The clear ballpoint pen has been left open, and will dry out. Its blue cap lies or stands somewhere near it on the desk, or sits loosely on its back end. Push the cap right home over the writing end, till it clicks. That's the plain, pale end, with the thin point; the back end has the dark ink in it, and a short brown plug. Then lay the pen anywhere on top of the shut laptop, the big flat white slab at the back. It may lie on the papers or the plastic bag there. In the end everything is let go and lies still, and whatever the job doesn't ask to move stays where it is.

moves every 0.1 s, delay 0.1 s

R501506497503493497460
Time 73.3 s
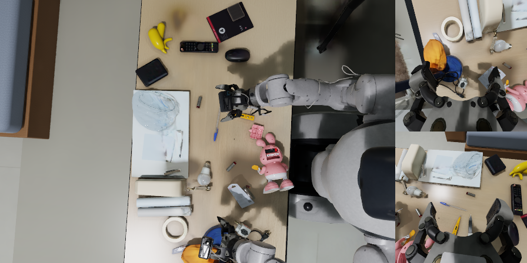C587 R521825293420559487487504599121e643820302 L518823173448585509518500598121e611794122

R502512493505486495460
R502515495507484494460
R502515497508484494460
R501515496507483494460
R501515495507483494467
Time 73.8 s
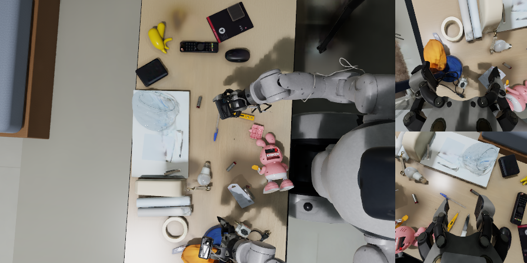C587 R523832289431567473462498592055e639819310 L518823173448585509518500598121e611794122

R501515496508484494483e483490529
R501515495507484494494e481488531
R502516497508483494500
R501516498508483493500
R501515497507483493500
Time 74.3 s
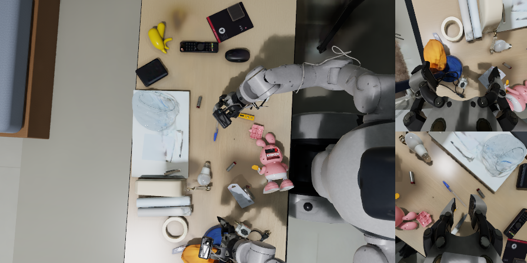C587 R524840285450578463434494575031e631814322 L518823173448585509518500598121e611794122

R500514497507484494500e476483525
R500515497507484494500e476480527
R501517500509483494500
R500516500508483494500
R500515498507483494500e473482511
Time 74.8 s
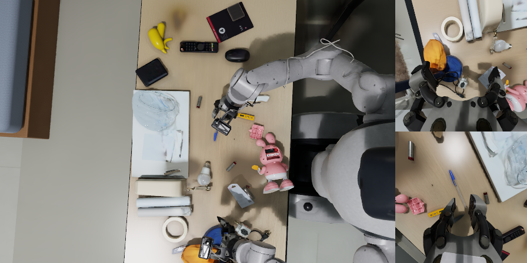C587 R526848283472588461414495550031e619807330 L518823173448585509518500598121e611794122

R499515499507484495500e473480512
R499514502507486495500
R499509501504491496500
R499506499503494498500e486488506
R500507498502495498500e488486508
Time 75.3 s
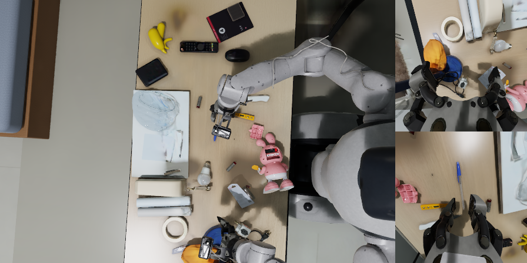C587 R526855281489593464404499527031e608801332 L518823173448585509518500598121e611794122

R500508502503495498500
R499507502503495498500
R500507499502495498500e490489504
R500506498501496499500e489486506
R499504504
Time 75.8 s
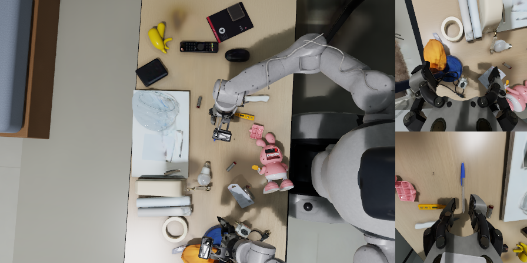C587 R527859280495594466402502518031e603797334 L518823173448585509518500598121e611794122

R499501504
hold
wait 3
R499509502
R499516502
R502517501
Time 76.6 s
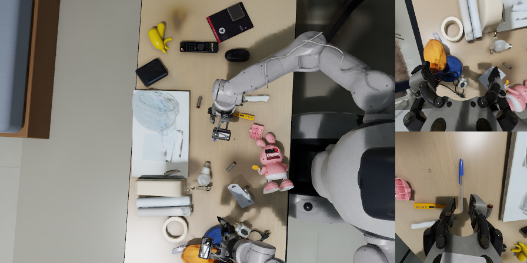C587 R526861282495594468402500518031e602795335 L518823173448585509518500598121e611794122

R502514499e496494503
R501512499e494491505
R500510504
R499507503
R500507501
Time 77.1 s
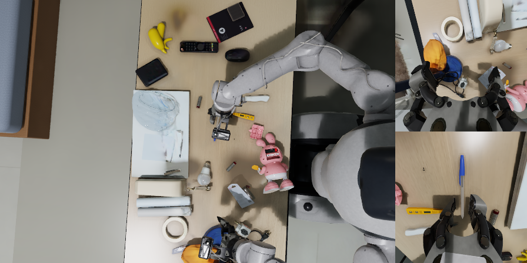C587 R526867282495594467402501518031e601794335 L518823173448585509518500598121e611794122

R501508499e495494502
R502509498e494492503
R500506503
R499502503501500500469
R500502502501500500469
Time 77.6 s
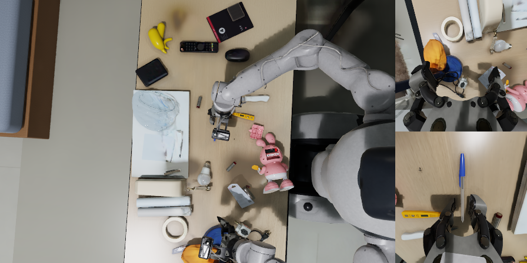C587 R526870281495594467402501517024e600792336 L518823173448585509518500598121e611794122

R501502501501500500482
R500501500500500500495
R500501501500500499495
R501501501500500499495
hold
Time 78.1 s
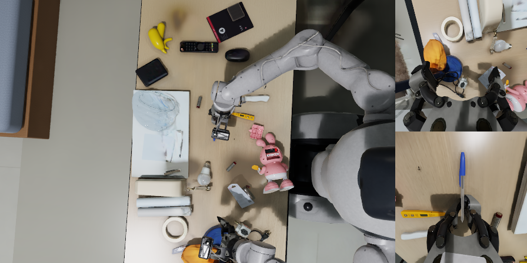C587 R526870282496594467402502518006e599792336 L518823173448585509518500598121e611794122

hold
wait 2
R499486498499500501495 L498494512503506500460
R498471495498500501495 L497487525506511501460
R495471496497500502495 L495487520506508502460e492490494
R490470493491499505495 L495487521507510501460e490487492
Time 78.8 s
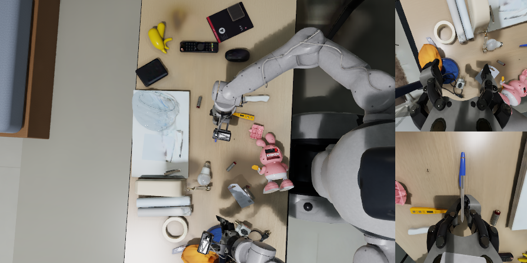C587 R527865280496594466401502517006e600790338 L517821179449584519527495596084e610794123

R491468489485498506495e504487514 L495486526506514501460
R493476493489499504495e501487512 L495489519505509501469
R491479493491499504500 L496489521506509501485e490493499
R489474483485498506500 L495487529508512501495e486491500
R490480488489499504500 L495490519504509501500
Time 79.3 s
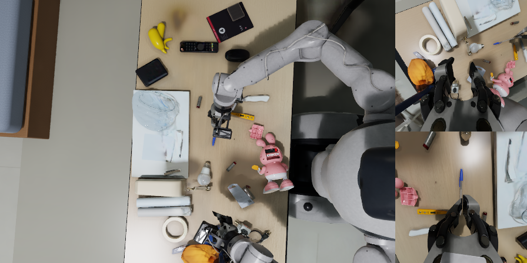C587 R523852274490584447401497514000e601787342 L516815192454579539547484587033e605791122

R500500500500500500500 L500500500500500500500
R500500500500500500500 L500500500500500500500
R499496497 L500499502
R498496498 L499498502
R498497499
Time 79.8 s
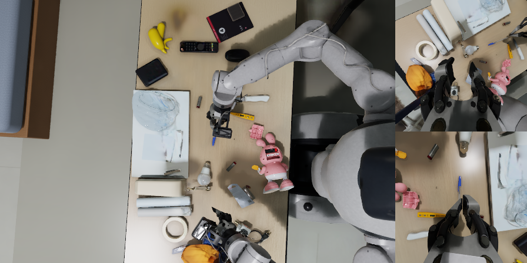C587 R522850273489581443401497513000e601787342 L515813194455578543551483585033e603789122

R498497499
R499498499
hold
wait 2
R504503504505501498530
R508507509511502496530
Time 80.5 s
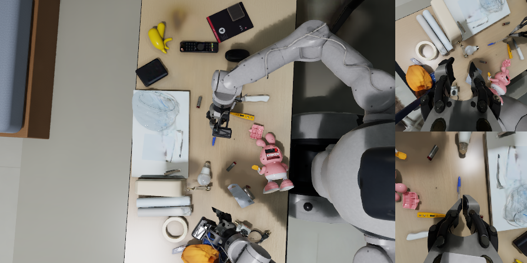C587 R522850273489582443401497514004e601787342 L515813195455578543551483584033e603789122

R507510507512502496522
R503511504510502497505
R502510501508501498500e491494497
R502509500506501498500e491493498
R501508502506501498500
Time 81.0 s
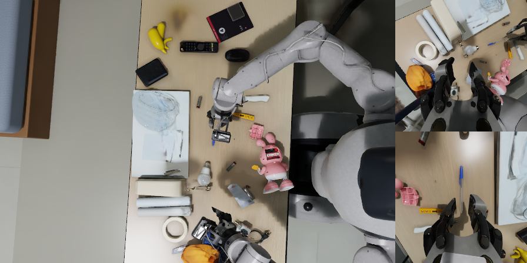C587 R524855276492591458402500518029e598785341 L515813195455578543551483584033e603789122

R501508502505501498500
R501507500504500498500
R501508501505501498500
R500505500504501499500
R501502499
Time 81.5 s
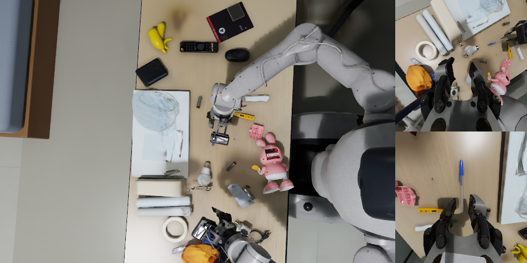C587 R525858276495594466402501519029e595785339 L515813195455578543551483584033e603789122

R500501501
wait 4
R501510502
R501518504
R504519503500499499500
R504516501
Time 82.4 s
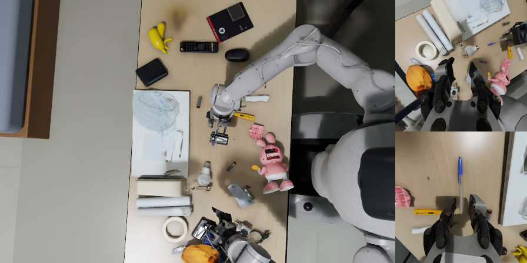C587 R524863278494594467402501519029e595786338 L515813195455578543551483584033e603789122

R502513500
R503512500
R502510500
R502506499e496495500
R502506499e495494501
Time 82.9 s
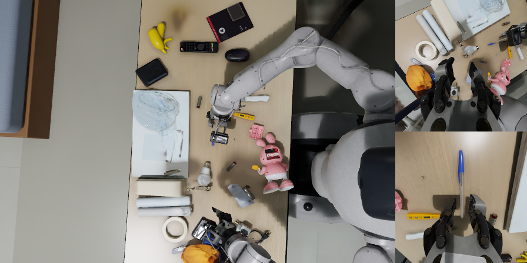C587 R525868278495594467402501519029e595787337 L515813195455578543551483584033e603789122

R500506502
R499507503
R500506501
R501504499500500500470
R502503499500500499470
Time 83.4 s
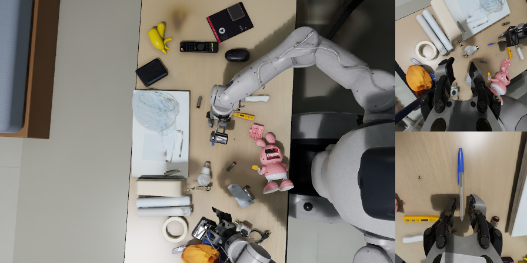C587 R525870278495594467402501519023e594786337 L515813195455578543551483584033e603789122

R503502500501500499483
R502502499501499500495
R502502499500499500495
R502502500500500499495
R502502500
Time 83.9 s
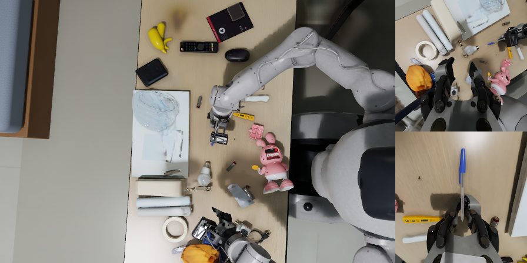C587 R525870278495594468402501519006e594786336 L515813195455578543551483584033e603789122

R502502500
R502502500
R502501500
R502501500
R502501500
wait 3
R500486497 L500496500502503500500
R499472494 L500493501503506500500
R493471495 L498493498502503501500
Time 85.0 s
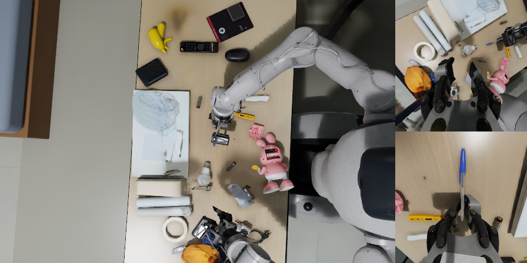C587 R527869277498595468402504518006e594786337 L515812196457578546554481582033e603789122

R488469490493499505495 L498492499503504501500e499489491
R488466484487499507495 L499491500504506501500e499488490
R489471487489500506495 L497494497502503501500
R490475485489499505495 L498494500502504501500
R490473477486498506495 L498491502503506501500
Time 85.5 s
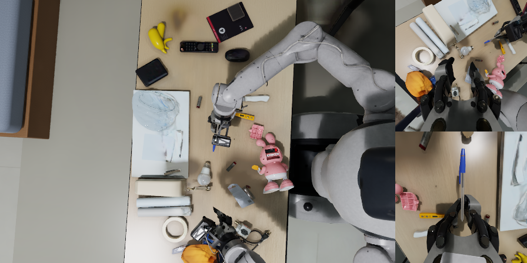C587 R525856270493589455401500516006e595783340 L515809196461575554561478576033e602786119

R490477482489499505495 L497492501503504500500
R490479481489500505495e498496501 L498494502503504500500e497492496
R488477474487499506495e496497499 L498494505504505501500e496492496
R489481481490499505495 L497496502502504501500
R489481478489499505495 L498497504502504500500
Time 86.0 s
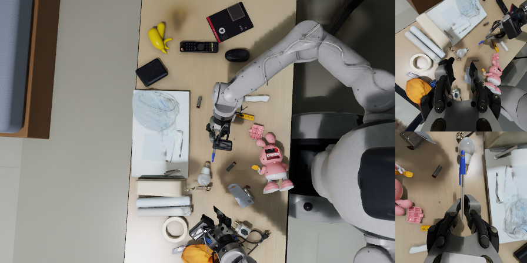C587 R522847259488577437401496514006e596783340 L515806198466571562568474568033e601784119

R487479472487499506495 L498498508504506500500
R490483476489499504495 L498499507503505501500
R490484476489499504495 L498501506503504501500
R487481471486499506495e492503490 L498500508504505501500
R489483476489499505495e492500492 L498501506503504500500e495496500
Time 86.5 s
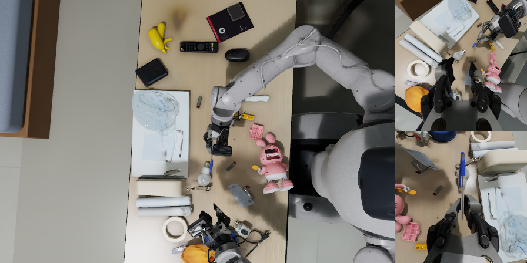C587 R518840246485562423401491512006e594786337 L514805201471567568575471560033e598784120

R489486477490499504495 L498501506503504500500e495496501
R487482473487499505495 L498503505503505500500
R490484476489499505495 L498503505503504500500
R491486481491499504495 L498502505502504500500
R490486483492499503495 L498502505502504501500
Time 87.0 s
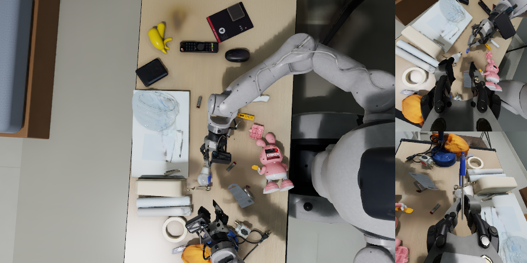C587 R515835234484545412402487512006e591789331 L513806204477563574580469551033e596784122

R491487485493500503495e492497493 L499502504502504500500
R492487488494500503495e493495496 L499502503502503500500
R494490494496500503495 L498501502
R494490495498500502495 L499502503501501500500
R495490495 L499501503
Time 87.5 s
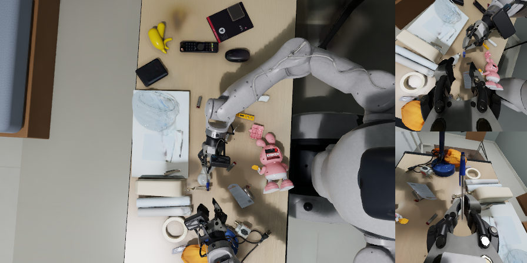C587 R513832228483536408402485512006e589789328 L513807206481561577583468546033e595785124

R494489495 L499501502
R494488496 L499501502501501500500
R494488496498501502495e494492501 L499501502
R494488496e494491501 L499501502501501500500
R496490498 L499501502
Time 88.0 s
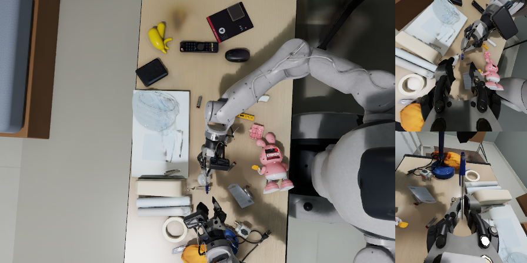C587 R512830225483535408402485512006e588788327 L513808207483560578583467544033e594785125

R495491500
R496493501
R496493501
R495493501
R495493501
R496495501
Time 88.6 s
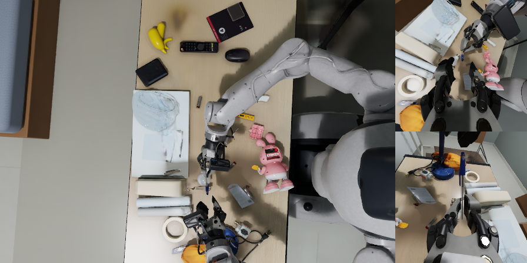C587 R512829225483535408402484512006e587787327 L513808208483560578584467543033e594786125

R497496501
R498498501
hold
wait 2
L499505507
L499510513
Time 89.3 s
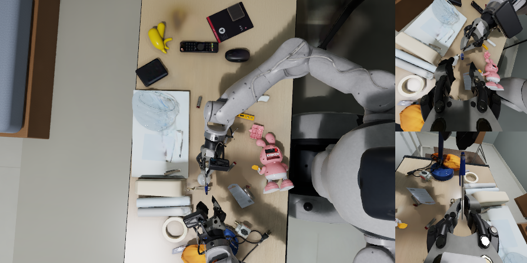C587 R511828225482535408402484512006e587787328 L512809208483560578584467544033e593786126

L500509512
L500508509
L499507508
L500507508
L500506506
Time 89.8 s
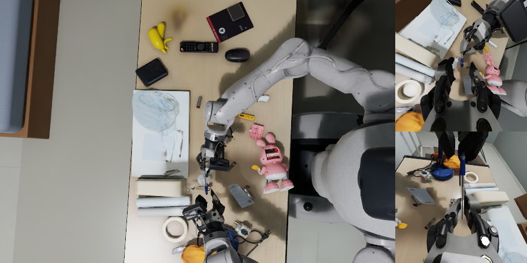C587 R511828225482535408402483512006e587787328 L512812213483560578584467543033e592788129

L500503503
L500503503
L499504503
L500504504
L500504504
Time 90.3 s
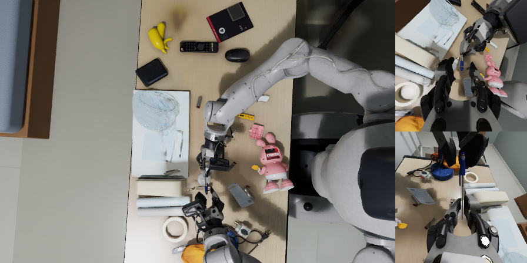C587 R511828225482535408402483512006e587787328 L511814215483560578584467543033e592789130

L500503504
L500502502500500500467
L500501500500500500467
L500501500500500500481
L500501500500500500490
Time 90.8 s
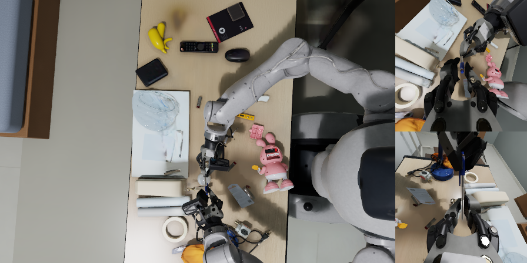C587 R511828225482535408402483512006e587787328 L511815216483560578584467543011e591789131

L501501500500500500490
L501501500500500500490
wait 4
L500495495
L501489491
L500481484
L500476479
R495501506502506496494 L504482482497497506490
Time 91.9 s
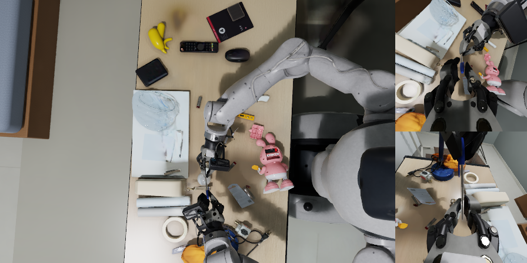C587 R511827225483535408402483512006e587786328 L512810212483560579584466543011e593788128

R492502511505511492494 L508491487494495512490
R494500509506512491495e503494510 L512499500493495515490
R495499507506512491495 L511503507493494516490
R495497506506512491495 L511504513493495516490
R493497505506513491495 L509504513493495516490
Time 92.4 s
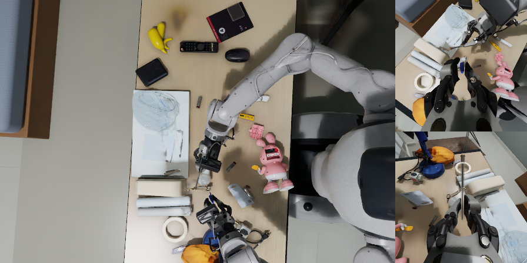C587 R506829230469547417406496533006e588785331 L515808210461561569584492554011e601787121

R492495503506513492495 L508504515493495515490
R493494502506512492495 L508506515493494515490
R493493500506512491495 L508505517493495515490
R492492500505513491495 L508506518493495515490
R492492499505512492495 L506505518493495516490
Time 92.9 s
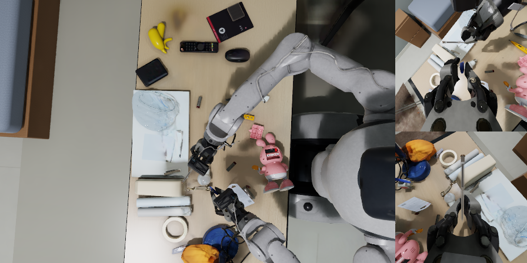C587 R500828235458563435419506558006e585782329 L517810216436555553574525563011e607792122

R492493499506512492495 L507506518493496515490
R490492498506513492495 L506506518493495514490
R490492498505513491495e486497479 L505506518493495515490
R490492498505512491495e486496477 L505506519493495515490
R490492498506513491495 L504508517493494514490
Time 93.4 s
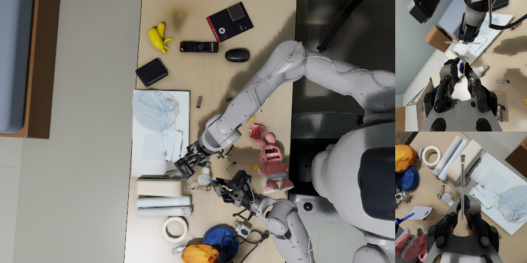C587 R494826238455577455439510578006e579780322 L519811223416539539554554564011e608799129

R490492498506513492495 L503508517493495514490
R490491497506512492495 L502508517493495514490
R490493498506513491495 L501508517492494515490
R489492497506513492495 L501507518492494515490
R490491497507512492495 L499507517492494515490
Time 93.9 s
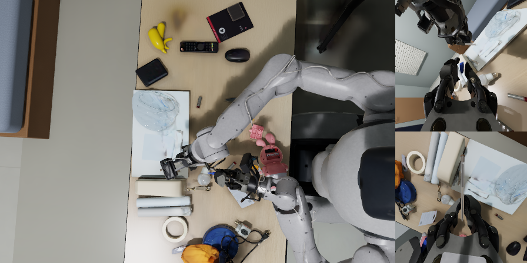C587 R489823240460588475464510593006e571773309 L519813231404517524528575560011e607806141

R492491497507512491495 L497507516493494514490
R495492495504507495495 L498506510496497508490
R500494493504506496495 L497503508496498507490
R505497495504508495495 L494500507495496509490
R505495494504506496495e496482483 L495502509496496508490
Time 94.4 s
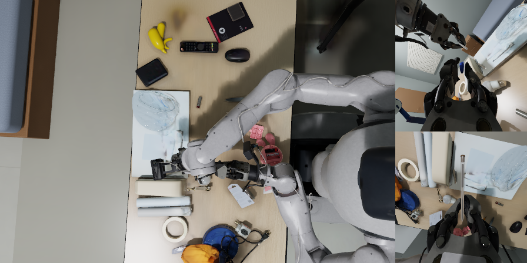C587 R487820241469595491484504599006e567765296 L518815237401499515507584554011e607810152

R503497495503503497495e497484488 L496501506498498506490
R501497499503501500495 L496500504
R504499497 L494499504
R506501496501499499495 L494498505
R506501498 L494498503
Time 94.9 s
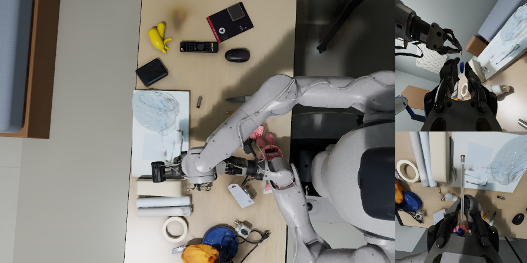C587 R489819239472596495490502599006e566760292 L517816240401493513500586551011e606811157

R506500497 L494498503
R504500497e499493503 L495498502
Re499493502 L497498500
R498500503 L498498500
R500500500 L498498500
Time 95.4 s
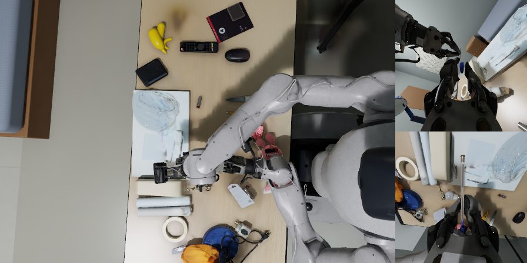C587 R490819238473596495490502599006e565759293 L516816241401493513500586551011e605810158

L498498499
R501501499 L498498499
L498499500
hold
hold
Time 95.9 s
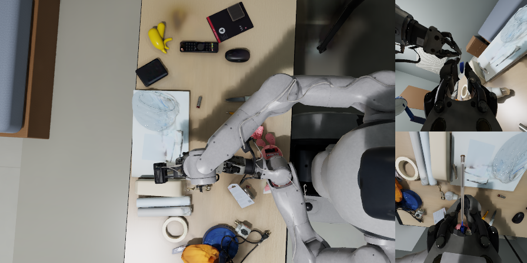C587 R490819238473596496489501599006e565759293 L515816241401492513500586551011e605810158

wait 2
L498499500
L496498499
L495498498
L495498498
L495500499
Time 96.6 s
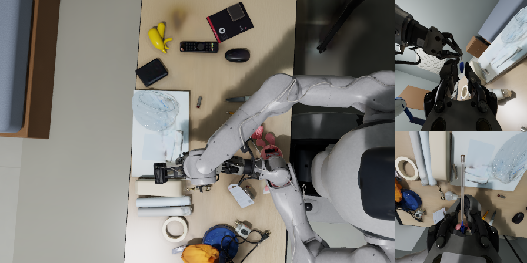C587 R490819238473596496489501599006e565759293 L514815240401492513500585552011e604810158

L495501499
L494501499
L493500499
L491500499
L488500499
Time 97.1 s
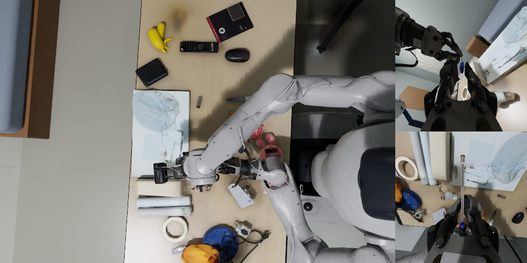C587 R490819238473596496489501599006e565759293 L511815240401492513500586551011e602809159

L487500499
L488500499
L491500499
L493499499
L493499499
